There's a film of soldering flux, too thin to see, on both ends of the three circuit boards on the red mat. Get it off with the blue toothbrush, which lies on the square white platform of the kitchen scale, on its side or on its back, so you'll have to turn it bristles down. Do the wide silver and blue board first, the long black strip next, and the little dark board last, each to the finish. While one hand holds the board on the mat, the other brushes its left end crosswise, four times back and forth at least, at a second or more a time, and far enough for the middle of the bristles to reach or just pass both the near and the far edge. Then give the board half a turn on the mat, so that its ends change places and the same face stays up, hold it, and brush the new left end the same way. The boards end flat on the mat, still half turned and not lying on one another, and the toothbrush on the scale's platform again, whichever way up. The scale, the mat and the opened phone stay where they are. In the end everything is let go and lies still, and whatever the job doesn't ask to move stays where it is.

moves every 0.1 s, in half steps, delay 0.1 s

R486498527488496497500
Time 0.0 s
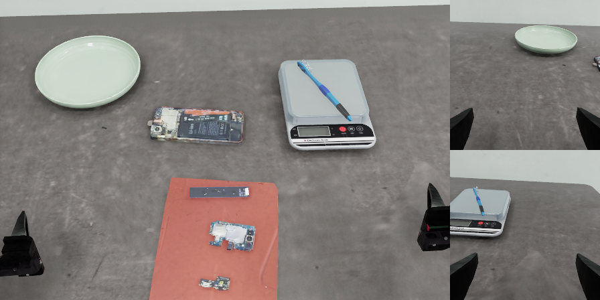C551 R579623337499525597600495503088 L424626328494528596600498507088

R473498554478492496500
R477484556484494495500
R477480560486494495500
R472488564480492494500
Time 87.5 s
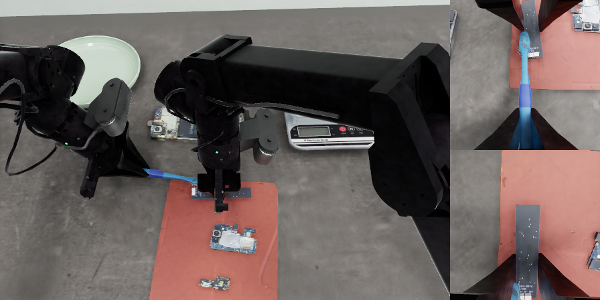C551 R498650352501600497502497400019 L471642357565576498494503400010

L498504478
L500502474
L500502476
L502502482
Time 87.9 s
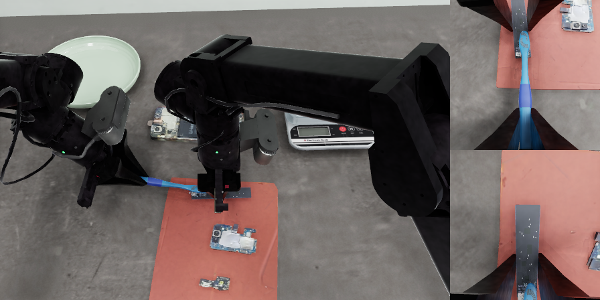C551 R498650352501600497502497400019 L470642353565576498493502400010

L501500492502500504491
L500500498
L499502506
L499502512
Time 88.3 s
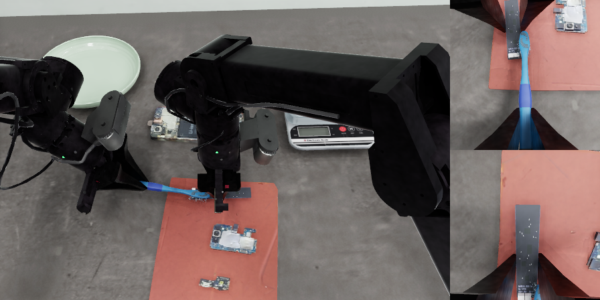C551 R498650352501600497502497400019 L471642351564577498493503400010

L498502522
L498502526
L498502522
L496502518
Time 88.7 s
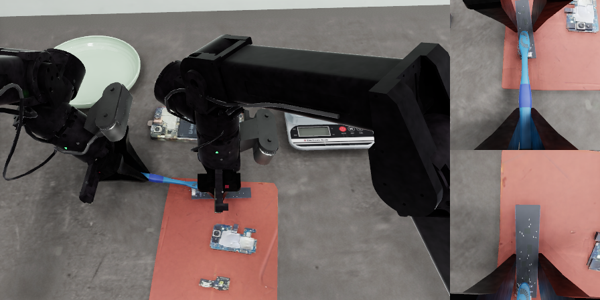C551 R498650352501600497502497400019 L471642355564577498493503400010

L497504510
L498504504
L499504490
L497504484
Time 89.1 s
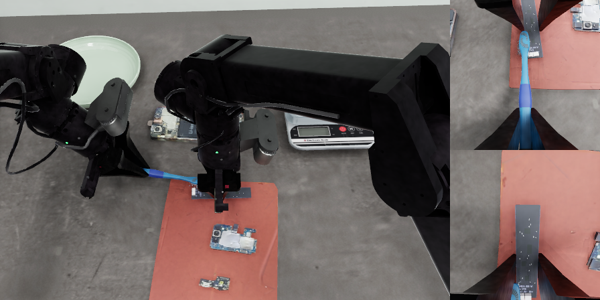C551 R498650352501600497502497400019 L471642357564577498493503400010

L500504482
L501502490
L501502490
L499502486
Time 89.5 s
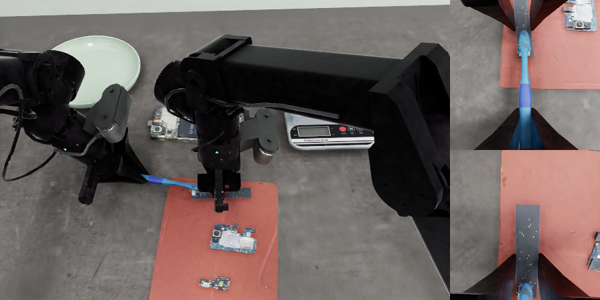C551 R498650352501600497502497400019 L470642354564577498493503400010

L499502484
L501502484
L501502490
hold
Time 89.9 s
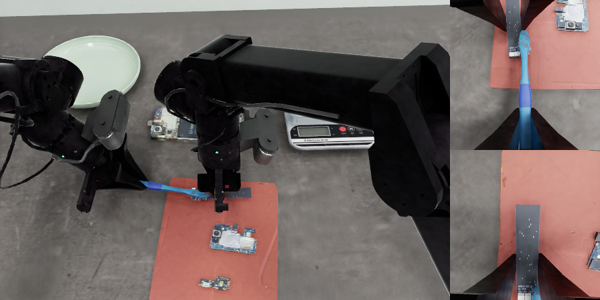C551 R498650352501600497502497400019 L470642351564577498493502400010

hold
hold
hold
hold
hold
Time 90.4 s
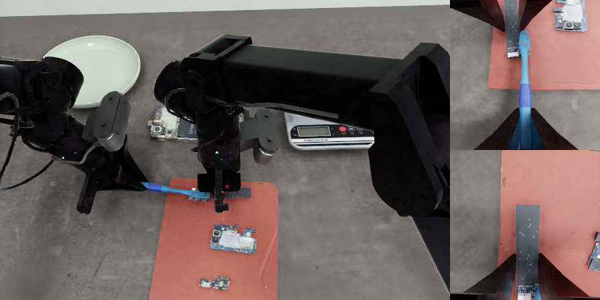C551 R498650352501600497502497400019 L470642351564577498493503400010

hold
L494492501
R500498500 L490484501
R500496500500500500515 L478480500
R500498500500500500515 L472480500
R498496502502500500510 L470484495
R497496510 L473486492500506498491
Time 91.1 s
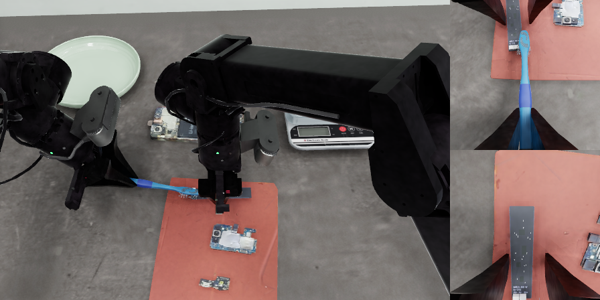C551 R498650351501600495502495400032 L466640351563578498494503400010

R498480502506502503500 L486494479497518492491
R496464496506502503500 L501502466495530486491
R495468465503506506500 L512508457492534481491
R484478432501508512500 L514508457492534481491
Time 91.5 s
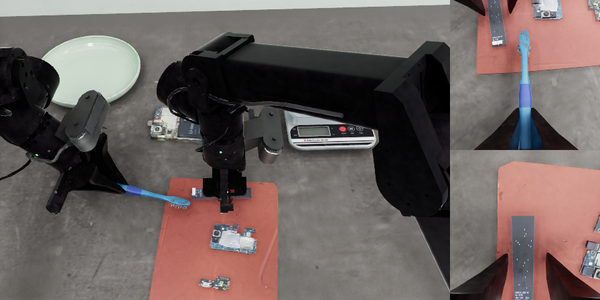C551 R501648350505600497501497400033 L464640347564576489482501402010

R477486440501506514500 L511502469495524486491
R473488441501508514500 L511502469495524486491
R478490434501510516500 L515502465493528483491
R475488440501508516500 L513502467493524485491
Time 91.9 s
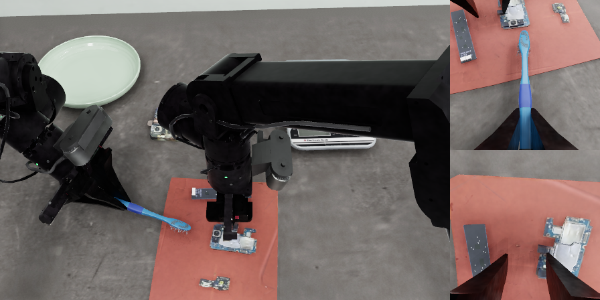C551 R503648339505600498496498400033 L465642341567570476465501406010

R471488439501508516500 L511502467493524485491
R475490438501508516500 L511502469493524485491
R477490438499508516500 L511502467491522485491
R473488462499506514500 L510496477493514489491
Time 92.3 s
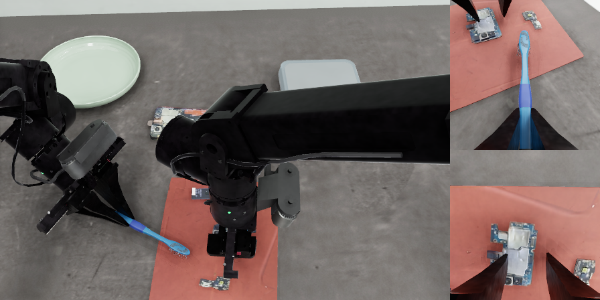C551 R503648327503600499491499400033 L467644335566565463451501413010

R475488470499504514500 L508496481495510490491
R477488466499504514500 L508498483495510492491
R477488464499504514500 L508498483493510491491
R475488470499502514500 L508498483493510493491
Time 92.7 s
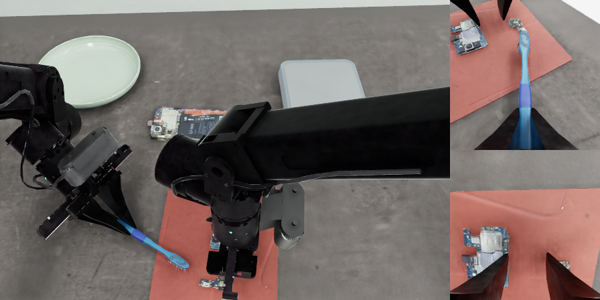C551 R503648322501600500488500401033 L468644333566562457444502417010

R476488474497502512500 L505496484493508493491
R476486476497502512500 L503496486495506494491
R478488474497502512500 L503496488494506495491
R478488474497500514500 L503496486492506495491
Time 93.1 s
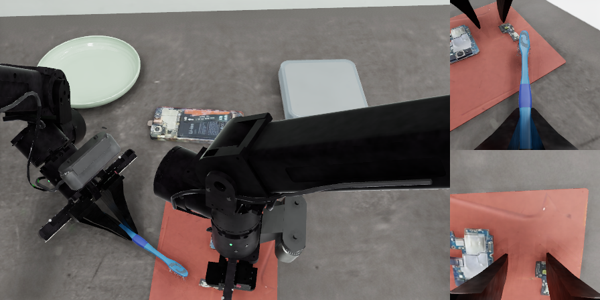C551 R503648318501600500486500401033 L468645331565560453440503420010

R478488476497500514500 L503498486492506495491
R475486482497500512500 L501496488494504497491
R475486486497500512500 L503494492
R477488490497500512500 L501494494
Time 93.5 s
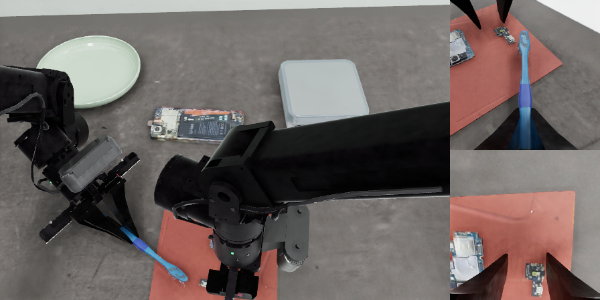C551 R503648316500600501485501401033 L469645330564559451437503422010

R479488490497498512500 L501494494
R477486490497498512500 L501494494494500497491
R477486490497498512500 L500498496
R483490490497498508500 L500498498
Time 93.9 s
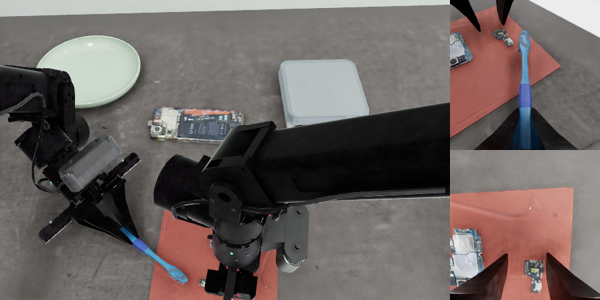C551 R502648316498600501485500401033 L469645329564558449437502423010

R491496493
R494498497
R496498498
hold
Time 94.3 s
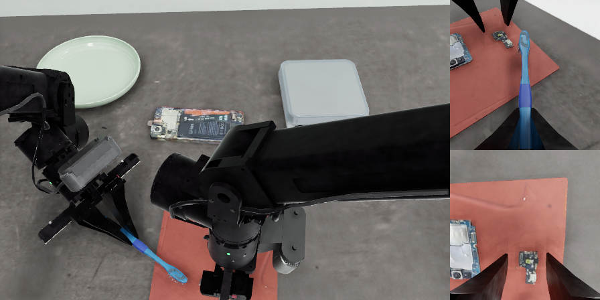C551 R501647315496600500486499401033 L469644329565557449437502422010

hold
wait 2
R500506500
R498512498500502500500
R500512498
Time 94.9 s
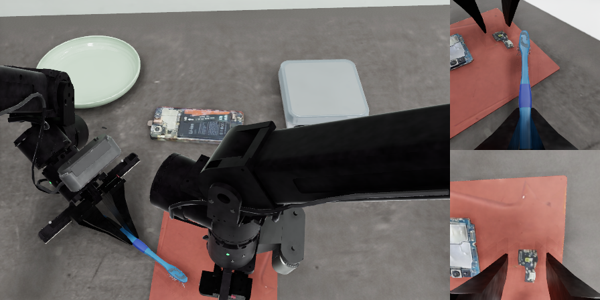C551 R500647315495600500485499401033 L469644329565557449437502422010

R500512498
R500514500
R502514500
R502512500
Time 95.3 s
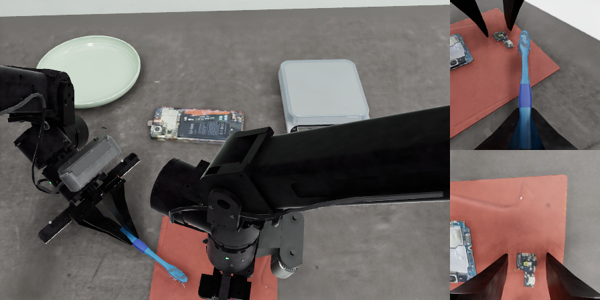C551 R500649315495600500485499401033 L469644329565557449437502422010

R502510500
R502512500
R502514500
R500500500
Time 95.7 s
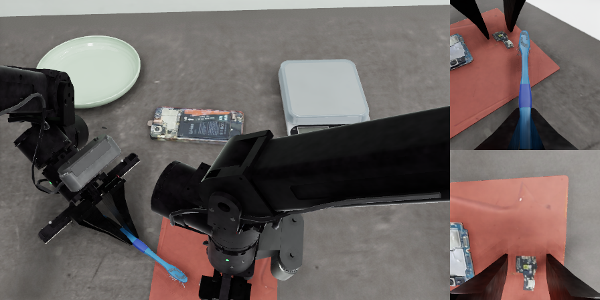C551 R500650315495600500485499401033 L469644329565557449437502422010

R500500500500500500500
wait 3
R500500500
R500500500500500500480
R500500500500500500480
R502500502500500500489
R502500500500500500495
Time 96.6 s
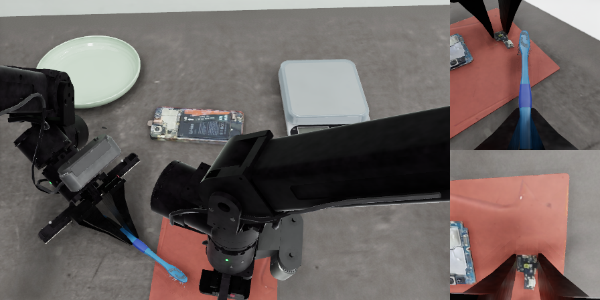C551 R500650315494600500485499401019 L469644329565557449437502422010

R500500500500500500495
R500500500500500500495
R502502500499500494505
R502506500497500488500
R502506500499500490500
R502504500
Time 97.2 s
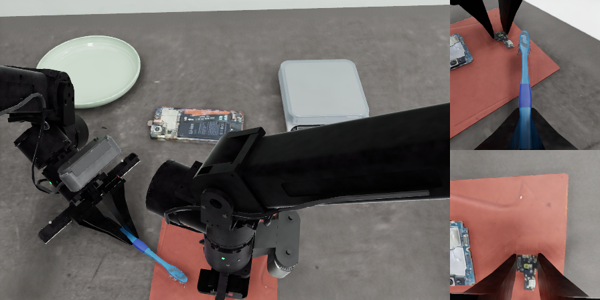C551 R500650315498600499485498401019 L469644329565557449437502422010

R500504500
R500504500
R500504500
R500504500
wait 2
L514502505
L523502510
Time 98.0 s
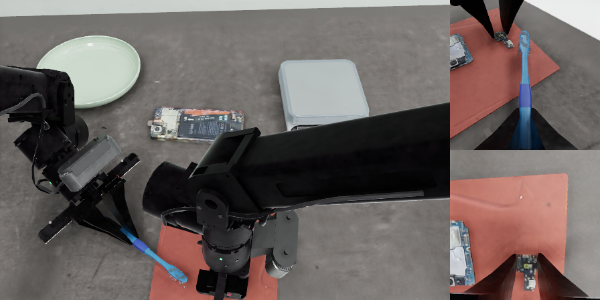C551 R500650315499600499485499401019 L469644329565557449437502422010

L521502508
L519504508
L519506508
L522506506
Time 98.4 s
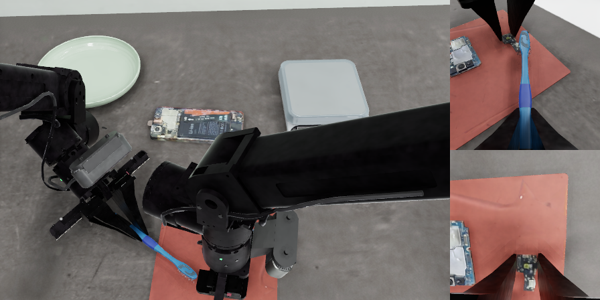C551 R500650315499600499485499401019 L473645330565557449437502422010

L514504505
L510508505
L512510503
L514512503
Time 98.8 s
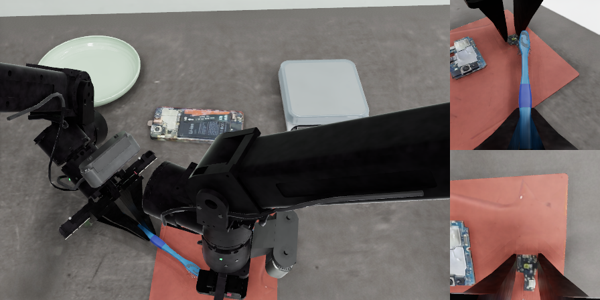C551 R500650315499600499485499401019 L475646331565557449437502422010

L514512503
L508510503502498502491
L504504502
L502502502504500504491
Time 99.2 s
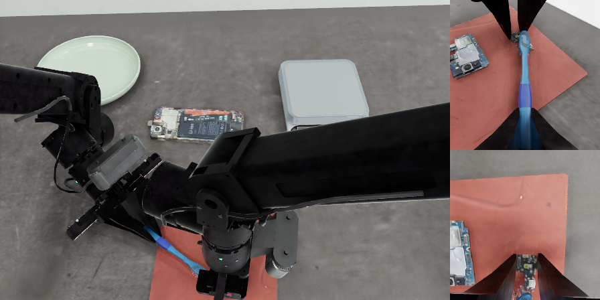C551 R500650315499600499485499401018 L477647331565557449437502422010

L502500500506500505491
L502500500505500506491
L500502500505500506491
L498504500505502506491
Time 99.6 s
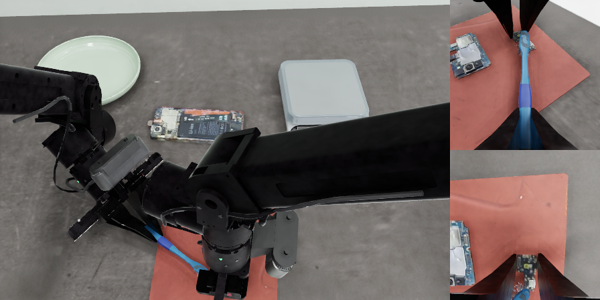C551 R500650315499600499485499401018 L477647332564559451438502422010

L498504500505502506491
L498502500505502506491
L498502500505500506491
L498502500505500506491
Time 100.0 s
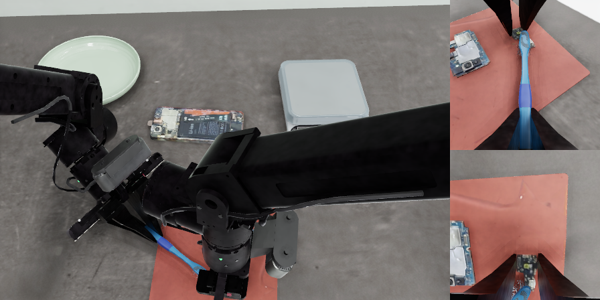C551 R500650315499600499485499401018 L477647331562561451438501422010

L498504502505502506491
L498504502507502507491
L500500500500500500491
hold
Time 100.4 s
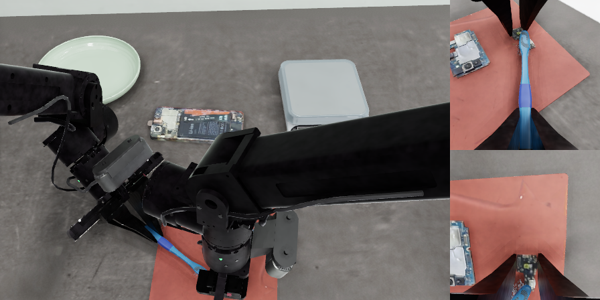C551 R500650315499600499485499401018 L477647331562563453438502422010

hold
hold
hold
L501500506498500502491
L503502512496500504491
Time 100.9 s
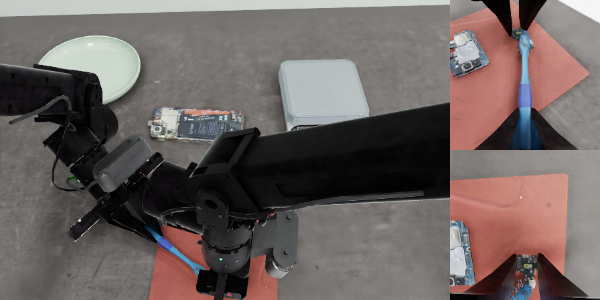C551 R500650315499600499485499401018 L477647331562562452438501422010

L501502508492502503491
L500502500490502503491
L499504490490502505491
L497504486492502505491
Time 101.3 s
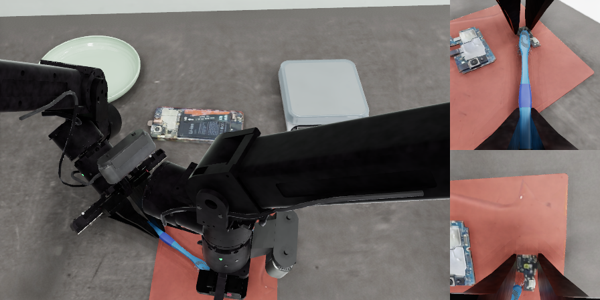C551 R500650315499600499485499401018 L477647333561561449438497422010

L496504480496502504491
L492504473
L494502477
L495502484
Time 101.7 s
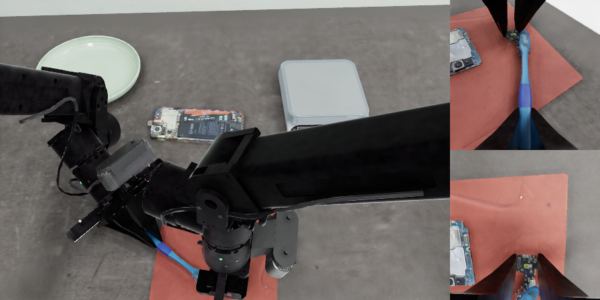C551 R500650315499600499485499401018 L477648329560559446438493422010

L497500492
hold
L500500504
L501500510
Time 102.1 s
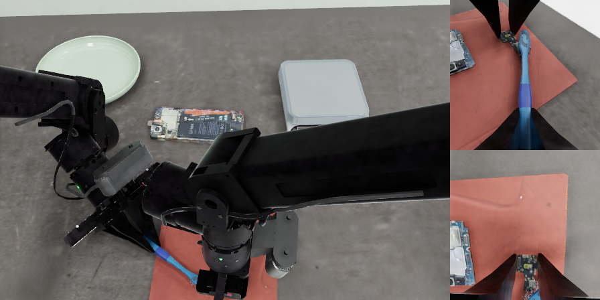C551 R500650315499600499485499401018 L476648328560560447438493422010

L504500520
L504502520
L503502516
L503502514
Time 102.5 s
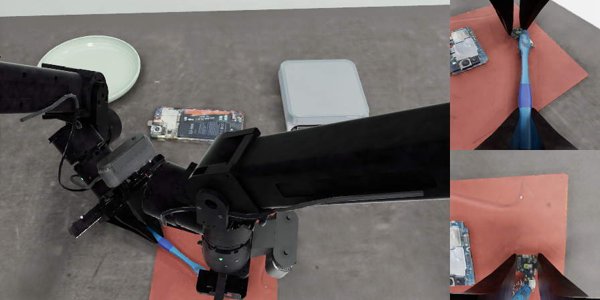C551 R500650315499600499485499401018 L477648332560560448437495422010

L501500506
hold
L497502492
L497502486
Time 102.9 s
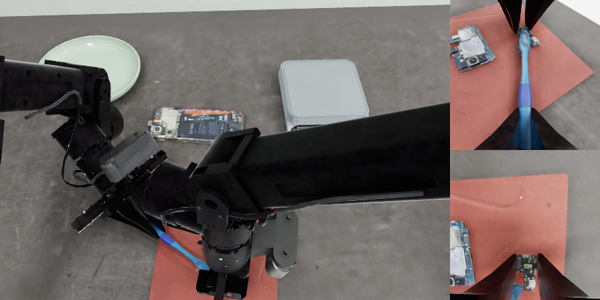C551 R500650315499600499485499401018 L478648333560560447437494422010

L494502477502502504491
L494500477
L494500479
L495502484
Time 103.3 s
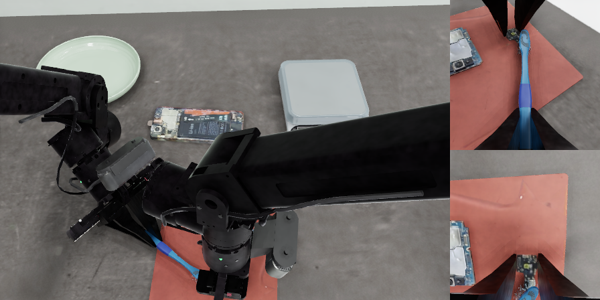C551 R500650315499600499485499401018 L477648329560560447437493422010

L497502490
L498502496
L502502504
L503502512
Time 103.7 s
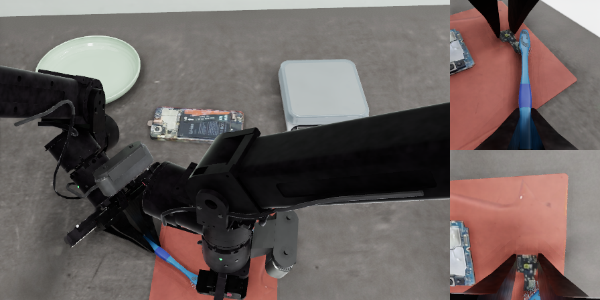C551 R500650315499600499485499401018 L476648328559560447437494422010

L504502520
L504502520
L503502516
L501502514
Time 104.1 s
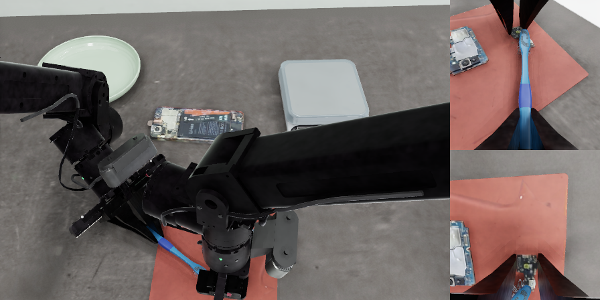C551 R500650315499600499485499401018 L477648332559561448437495422010

L499502506
hold
L497500492
L495500486
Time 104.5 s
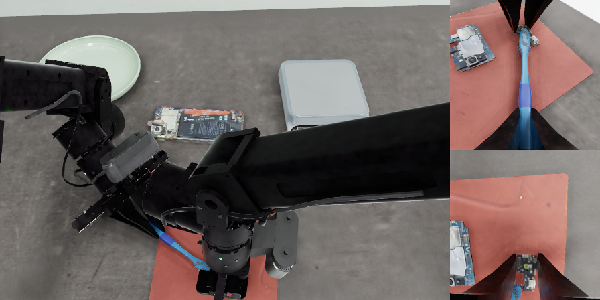C551 R500650315499600499485499401018 L478648333559561447437494422010

L494502477
L494500477
L494500481504500504491
L495502484
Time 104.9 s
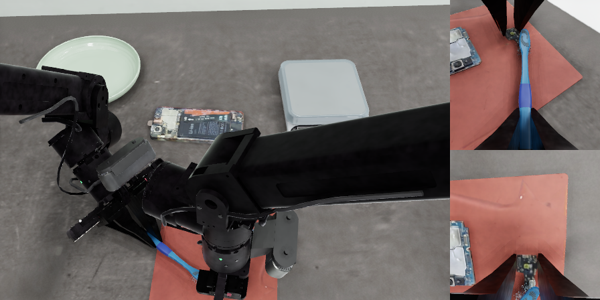C551 R500650315499600499485499401018 L477648329559561447437493422010

L497502492
L498502496
L501502506
L503502512
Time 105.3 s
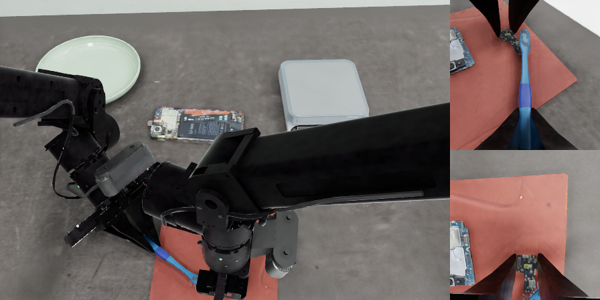C551 R500650315499600499485499401018 L476648328559561447438493422010

L504502518
L504502518
L502502518
L503502514
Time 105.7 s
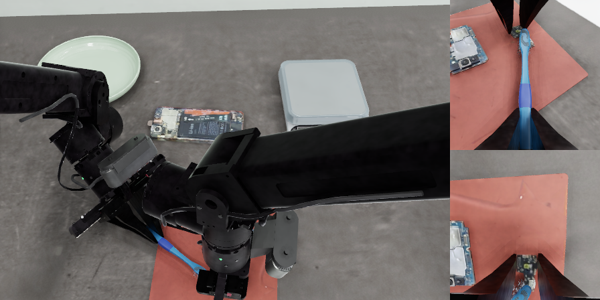C551 R500650315499600499485499401018 L477648332559562448438494422010

L499502506
hold
L497502492
L497502486
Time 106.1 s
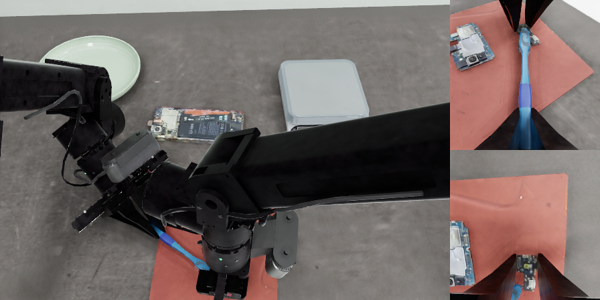C551 R500650315499600499485499401018 L478648333559562448438494422010

L494502479
L494500477
L494500479504502502491
L495500484
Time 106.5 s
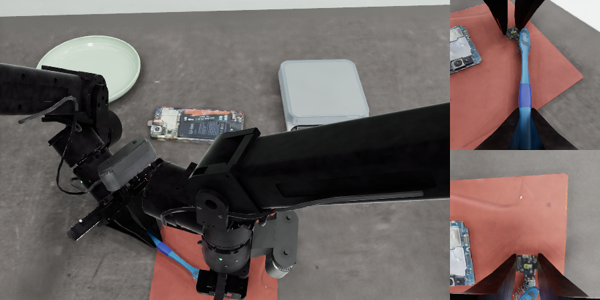C551 R500650315499600499485499401018 L477648329559561447438493422010

L497502492
L498502496
L502502504
L503502510
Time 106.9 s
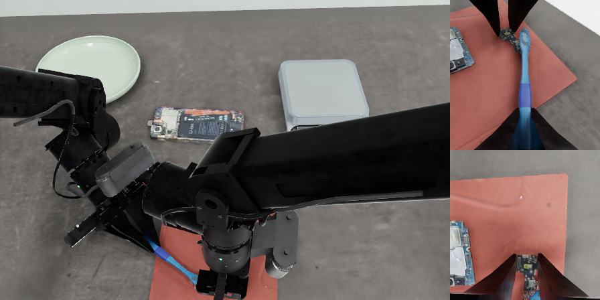C551 R500650315499600499485499401018 L476648328559562447437493422010

L504500518
L504502522502500504491
L504502518
L503502514
